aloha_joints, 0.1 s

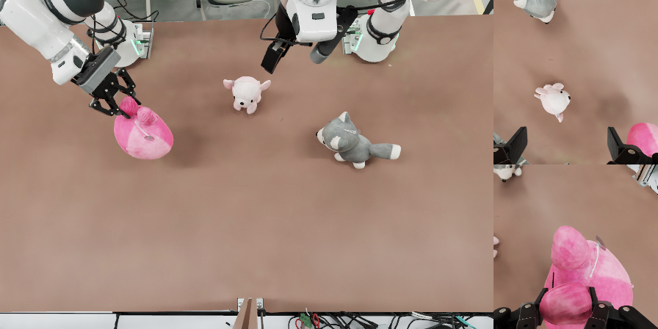R joints 28 -26 -9 -153 32 148 -67, 435 -325 303, 27 46 -85, 88 -47 3, 50. L joints -35 9 -8 -80 -10 90 -99, 415 86 485, -12 -17 -98, 83 -56 0, 89. Camera 875 27 1041, -34 -3 -94, 0 100 -3
[-0.618, 0.153, -0.140, -1.393, -0.182, 1.563, -1.721, 1.00, 0.481, -0.460, -0.153, -2.671, 0.554, 2.580, -1.162, 0.56]

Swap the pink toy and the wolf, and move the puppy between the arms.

[-0.618, 0.153, -0.140, -1.394, -0.182, 1.564, -1.719, 1.00, 0.444, -0.529, -0.255, -2.713, 0.545, 2.500, -1.304, 0.12]
